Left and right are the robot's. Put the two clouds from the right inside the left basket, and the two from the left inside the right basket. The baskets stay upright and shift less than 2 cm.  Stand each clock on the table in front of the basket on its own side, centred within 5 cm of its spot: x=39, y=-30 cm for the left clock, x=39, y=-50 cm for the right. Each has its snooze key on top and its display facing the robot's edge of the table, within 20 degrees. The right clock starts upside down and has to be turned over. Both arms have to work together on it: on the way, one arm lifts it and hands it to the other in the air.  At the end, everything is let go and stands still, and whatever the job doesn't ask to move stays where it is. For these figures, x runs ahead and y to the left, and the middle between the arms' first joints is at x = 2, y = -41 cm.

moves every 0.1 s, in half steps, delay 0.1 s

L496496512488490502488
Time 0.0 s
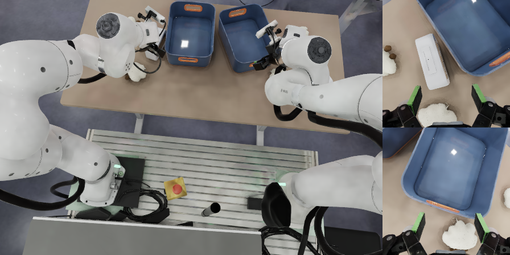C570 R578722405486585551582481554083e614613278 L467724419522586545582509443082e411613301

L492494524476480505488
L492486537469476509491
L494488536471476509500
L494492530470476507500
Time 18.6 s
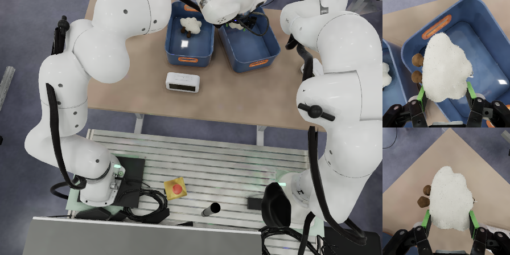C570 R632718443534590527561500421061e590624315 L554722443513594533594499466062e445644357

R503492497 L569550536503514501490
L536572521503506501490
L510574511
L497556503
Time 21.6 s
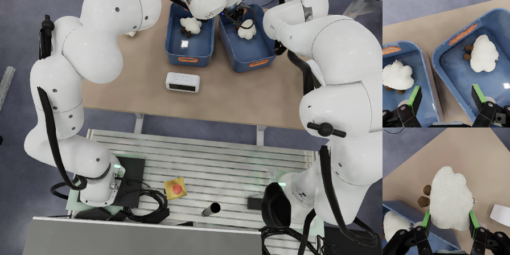C570 R606716439529592528571499430061e589622308 L536720449509593537596501473082e438636353

R392500485495486504490 L392502508502482499500
R390500485497484503490 L392502508503484497500
R389500483495484504490 L391502506501484497500
R389502483495484504490 L392502508502482499500
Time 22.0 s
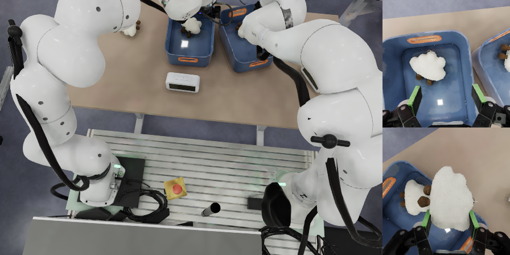C570 R582716436523593529579499439061e587622305 L513720451505592539599501486082e430627345

R390502485494486502490 L393502510502482499500
R390502485494484502490 L395500509504482499500
R388502486494484502490e481512507 L391500506504484499500
R391500487495484504490e482512509 L392500508502484499500
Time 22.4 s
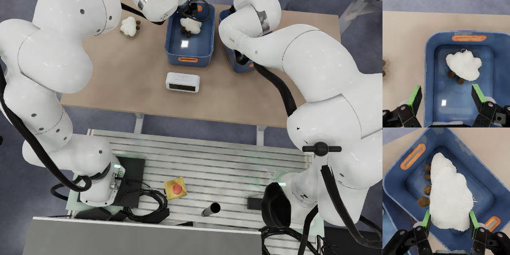C570 R558717433519594529586498449061e581624305 L490720454499592540600501499082e424622338

R393498487495486504490 L394500507501482497500
R390500485495484504490 L393500510501482497500
R386502485494484502490 L395500509504484499500
R391502487494484502490 L395500509502484499500
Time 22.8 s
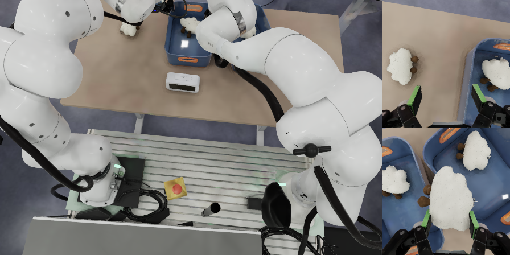C570 R535717429513595528592499460061e575627306 L466721456494591540599501513082e419619332

R389500488495484504490 L393502510502484499500
R389500488495484504490 L393504512502482499500
R406526488495486504490 L409524519504486499500
R423552492494488502490 L427544527502490499500
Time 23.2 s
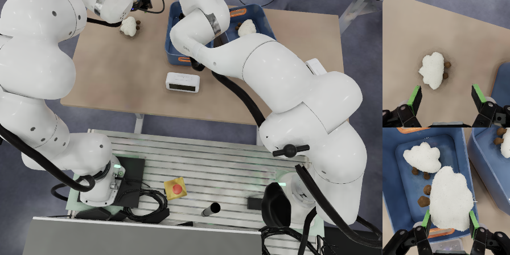C570 R511718426509596527596500471061e567634308 L443722458489591540597500525082e416618330

R461578499496494501490 L460556530
R484582502 L481550530
R498568501 L498522518
R498550501 L498502507
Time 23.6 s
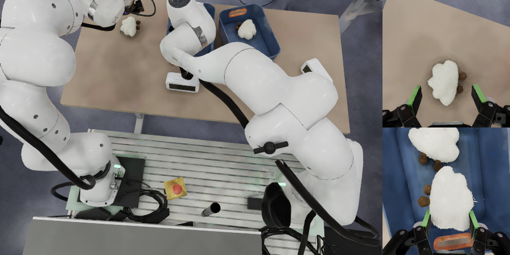C570 R504733425508596526597499475061e561641311 L436732463488591540596500528082e414620336

R496534500e502504512 L499494503
R498534501e502504512
R501518502501500502516
R500504500501500502516
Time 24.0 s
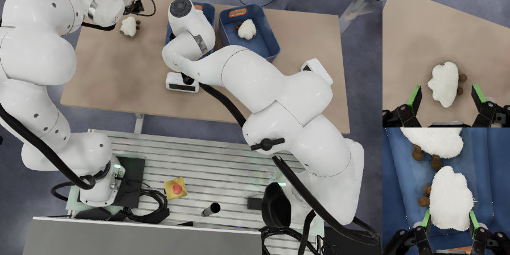C570 R504742426507596525597499475061e560643313 L435732463488591540596500528082e414621337

R497494497501500502516
R499496496498500501509
hold
hold
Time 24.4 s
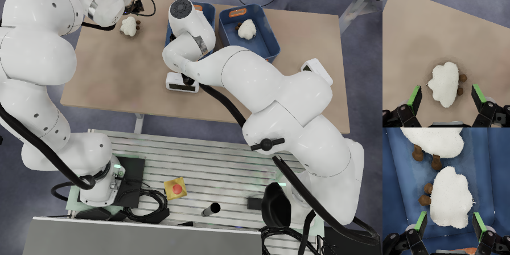C570 R504741426507596526597500475077e560643313 L435732463488591540596500528082e414621337

hold
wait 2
R498478494 L495518510500494500500
R498456488 L491536521500490500500
R500426487 L492554531
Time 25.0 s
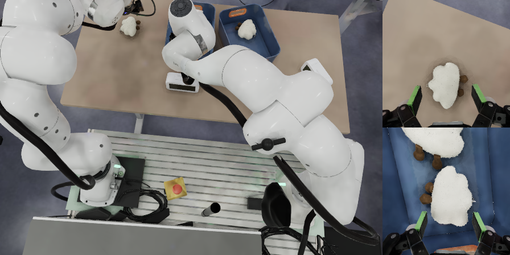C570 R503737425506597525597500475076e562641312 L434735464486591540595500532082e414622340

R503414490 L495556532
R533422490499496498500 L494542524
R563436485497492499500 L494530519
R597472479496488500500 L497524516
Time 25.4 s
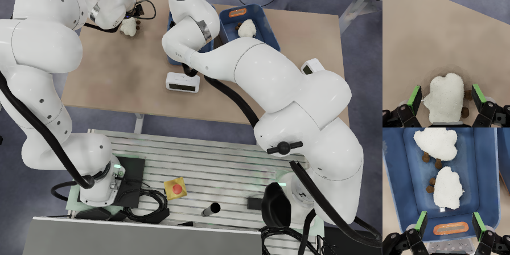C570 R507722423506597524597500477076e567634309 L433744469486591540595500532082e414626347

R606496476496484500500 L497528514
R610514474496484500500 L498520511502500499460
R607508473496484500500 L498506507502500499460
R609502472496484500500 L501498502500500500460
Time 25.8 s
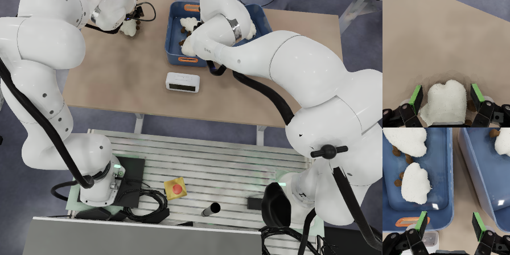C570 R529721418504598521599498488076e582623305 L432749471487591540595500532074e414629351

R608504475496484500500 L502498499498500501460
R609508477496486500500 L499500498498500501460
R609508477496486500500 L500500500500500500460
R608506475496484500500 L500478500500500500460
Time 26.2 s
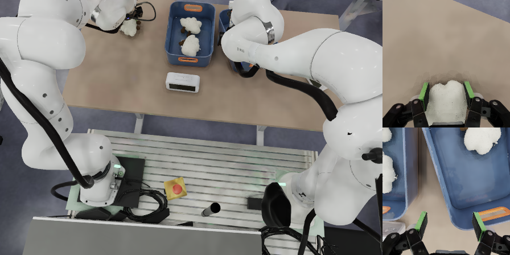C570 R555721412502599516600498501076e601617300 L432748471486591540595500532058e414628350

R607506473496484500500 L500458500500500500460
R608506475496484500500 L499428498
R608506475494484500500 L500416496
R608506475494484500500 L500410496
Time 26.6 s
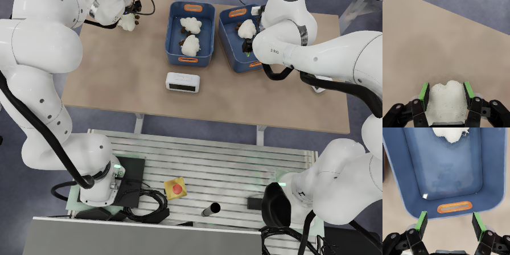C570 R575722408501599513599498511076e615614296 L433738472486590541595500532058e414625346

R608504475493484498500 L499412498
R607506473495484498500e545500466 L499432498
R607506473494484500500e537502467 L501448497
R605508474494484500500 L502478499
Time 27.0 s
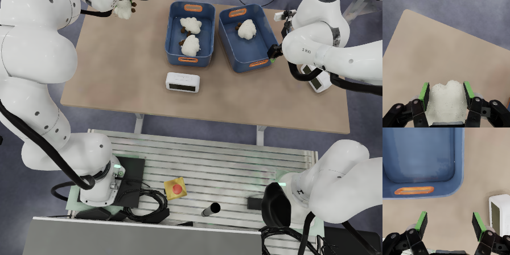C570 R598723402500600508597498523076e627614290 L432721471486590541595500532058e414621338

R604506474494484500500 L500494500
R606504476495486498500 L500504500
R608506475493486498500
R596506477494486500500
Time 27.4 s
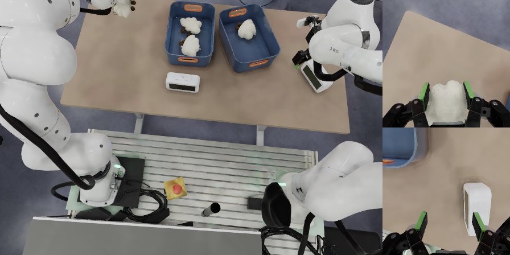C570 R621724397500600503594499534076e634615284 L432719471486591540595500532058e414621337

R585506481496486500500
R561502486497490499500
R543502488497494499500
R519502495e494498500
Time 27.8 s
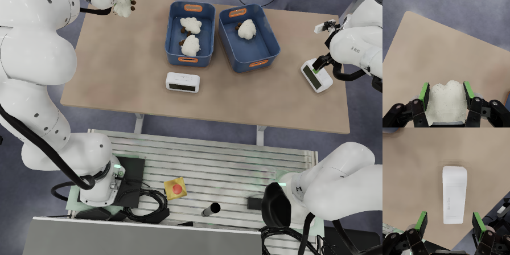C570 R638725393500600500591500543076e638616281 L433719471486591540595500532058e414621337

R506502500e490498502
hold
hold
hold
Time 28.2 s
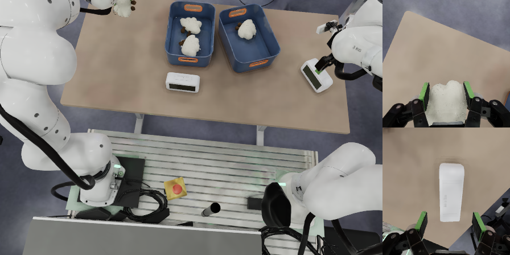C570 R639725393500600500590500543076e638616282 L433719471486591540595500532058e414621337

hold
R503520501 L521498494500504500490
R504538500 L543494488500506500490
R503552501 L575488478500510500490
R499550503 L590484471500512500490
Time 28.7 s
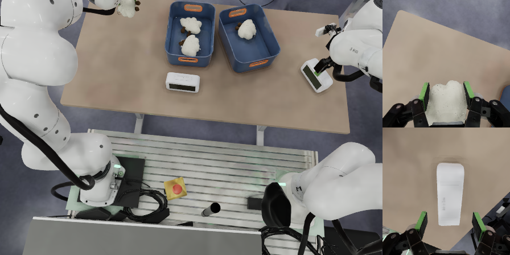C570 R639730393500600499590500543076e636616284 L439718470488590541596500528058e415621337

R499540503 L603484466500514500490
R499532503 L603488466498516501490
R498526501 L603494468498516501490
R498526501 L603496468500516500490
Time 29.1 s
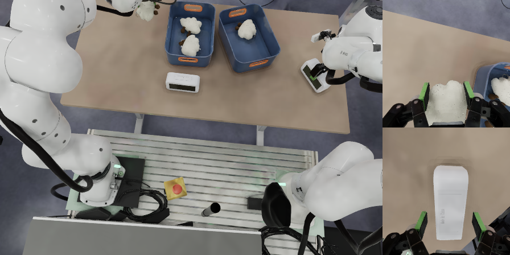C570 R639738393500600500590500543076e632615289 L462716464493591542599500517058e419620334

R500518500500500500460 L606504469500514500490
R501508502500500500460 L605506472501514502490
R498500501501500502460 L606506476501516502490
R498500501501500502460 L605506474501516502490
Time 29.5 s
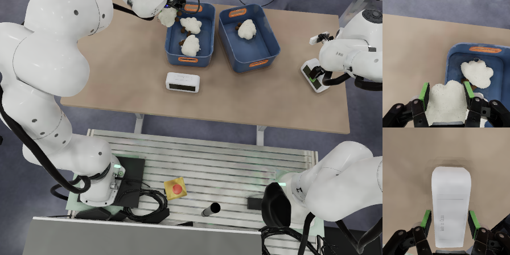C570 R639741393500600500591500542059e630615291 L485716457499591542600499504058e424621335

R498500501500500500460 L603506472501514502490
R498500501500498500460 L605506474501514502490
R500482500500500500460 L605504474501514502490
R502464499500500500460 L605506474501514502490
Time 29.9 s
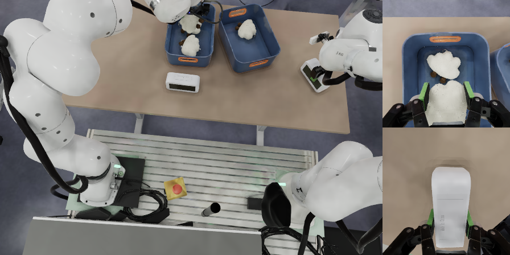C570 R639740393500600500590500543047e631615290 L508717451504591542600499492058e429624339

R501434497 L604506474501516502490
R501420497 L606506476500516500490
R501414497 L604506476501514502490
R501418497 L606506476501514502490
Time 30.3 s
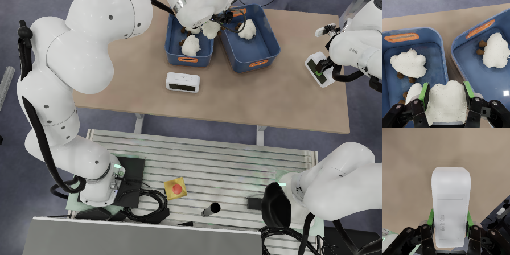C570 R639727393499600500590501543047e637616283 L531719444510591541598499479058e437629344

R501436497 L607504473501516502490
R501448497 L606504476501516502490
R501476497e492498490 L606506476501516502490
R502490499e490496495 L610506474501516502490
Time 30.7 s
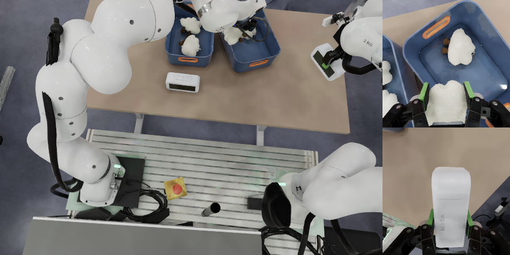C570 R639715393500600500590500543047e640617278 L558720437515591539594499466058e449639348

L597524479501514502490
L582544485501512502490
L545572494503506501490
L516584503
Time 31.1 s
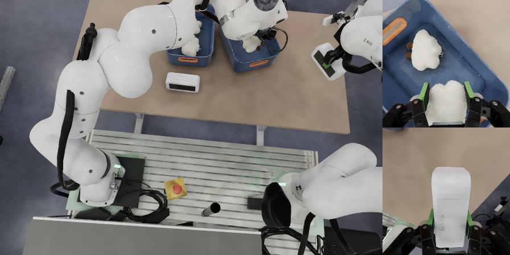C570 R639715393500600500590500543047e639617278 L573728433518591537591499458058e458648351

L498568505
L499548503
L500532500
L501532497
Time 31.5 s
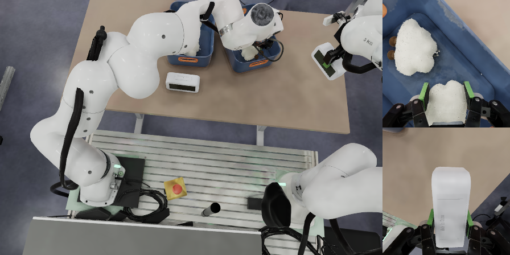C570 R639715393500600500590500543047e639616277 L574741433518591538591499458058e461654353

L500520500502500499519
L501504502502500499519
L498496501503500501519
L497498499501500502512
